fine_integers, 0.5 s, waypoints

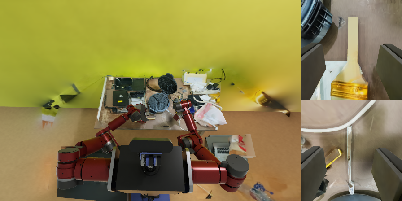R 511 -239 61, 10 10 -99, -69 72 0, 46. L 497 42 77, 19 -43 -88, -98 -8 -17, 50. Camera -125 0 1342, 53 1 -85, 2 -100 0
51053,-23869,6143,-11215,27894,829,4646,49667,4203,7748,20810,-19977,6650,5035

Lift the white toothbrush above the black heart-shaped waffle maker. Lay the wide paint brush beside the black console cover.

51024,-23868,4981,-11226,27874,829,1815,50064,3534,6511,20886,-19912,6672,3257
